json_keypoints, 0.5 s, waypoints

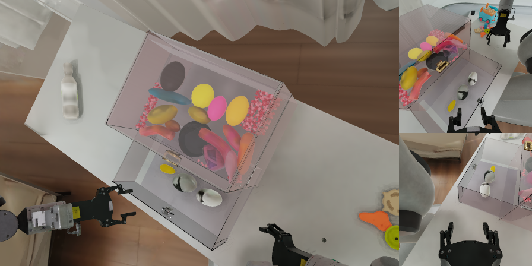R 129 -69 122, 4 78 -63, 100 -5 1, 68. L 200 248 182, 16 -62 -76, -97 -23 -1, 45. Camera 300 -198 847, 10 38 -92, 5 -93 -37
{"right": {"points": [123.6, -162.2, 197.6, 84.5, -67.0, 121.7, 172.9, -71.3, 122.3]}, "left": {"points": [181.1, 323.4, 273.5, 168.7, 240.8, 181.4, 232.2, 256.1, 182.3]}}

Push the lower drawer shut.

{"right": {"points": [123.5, -162.2, 197.6, 84.0, -67.0, 121.6, 173.3, -71.3, 122.3]}, "left": {"points": [161.3, 331.4, 277.9, 154.0, 244.9, 188.7, 217.0, 265.0, 188.5]}}
